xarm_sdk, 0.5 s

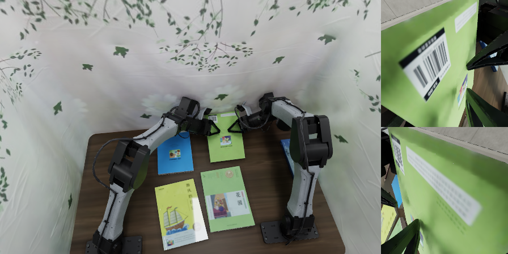R 419 -186 68, 6 80 -60, 54 -53 -65, 54. L 412 -95 80, 5 -79 -61, -52 -54 66, 54. Camera -87 30 919, 53 -3 -85, -9 -100 -2
right.set_servo_cartesian([419.4, -185.8, 68.1, -132.5, -27.9, 18.6])
right.set_gripper_position(463)
left.set_servo_cartesian([412.1, -95.5, 79.8, 133.0, -25.9, -18.8])
left.set_gripper_position(468)

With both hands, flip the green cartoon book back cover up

right.set_servo_cartesian([408.4, -187.2, 35.5, -145.4, -30.0, 15.4])
right.set_gripper_position(638)
left.set_servo_cartesian([409.9, -96.6, 31.5, 146.8, -29.8, -16.4])
left.set_gripper_position(637)
